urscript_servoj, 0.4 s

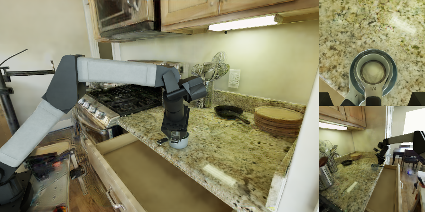R joints -17 137 129 -65 -31 -57, 503 -93 64, 39 42 -82, 71 -70 -2, 36. Camera 222 -498 361, 45 83 -33, 87 -48 -3
servoj([-0.2914, 2.3855, 2.2500, -1.1422, -0.5390, -0.9964])
rq_move(132)

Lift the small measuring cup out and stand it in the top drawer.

servoj([-0.2914, 2.3855, 2.2614, -1.1445, -0.5389, -0.9964])
rq_move(146)
